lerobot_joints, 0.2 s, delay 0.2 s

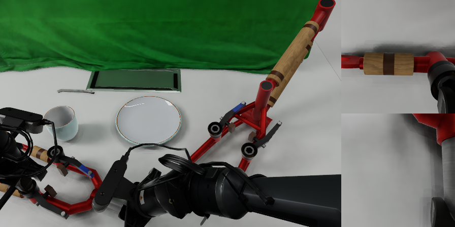R joints 58 118 -69 20 19 -30, 227 111 13, 16 46 -87, 94 -34 0, 25. L joints 2 87 -53 0 62 18, 249 310 83, -3 0 -100, -26 -97 1, 10. Camera 33 40 536, 67 -3 -75, 0 -100 3
{"right_j1.pos": 58.0, "right_j2.pos": 117.5, "right_j3.pos": -69.4, "right_j4.pos": 20.1, "right_j5.pos": 18.6, "right_j6.pos": -30.4, "right_grip.pos": 25, "left_j1.pos": 1.7, "left_j2.pos": 86.9, "left_j3.pos": -53.0, "left_j4.pos": -0.2, "left_j5.pos": 61.8, "left_j6.pos": 18.4, "left_grip.pos": 10}

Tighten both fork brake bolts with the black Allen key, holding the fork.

{"right_j1.pos": 57.9, "right_j2.pos": 118.0, "right_j3.pos": -69.4, "right_j4.pos": 20.3, "right_j5.pos": 18.8, "right_j6.pos": -30.6, "right_grip.pos": 17, "left_j1.pos": 2.6, "left_j2.pos": 87.2, "left_j3.pos": -52.5, "left_j4.pos": -0.2, "left_j5.pos": 61.7, "left_j6.pos": 49.2, "left_grip.pos": 0}
